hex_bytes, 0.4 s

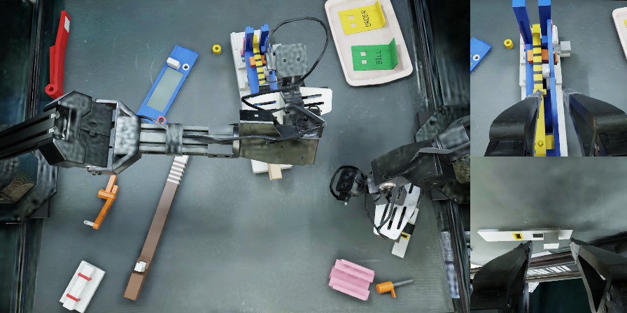R 340 851 92, 46 86 -20, 40 0 92, 39. L 69 746 324, -13 66 74, 99 2 16, 19. Camera 874, -1 97 24, 100 1 0

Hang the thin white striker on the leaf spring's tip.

7FC8018038008008005C97F680080B809803804AF1
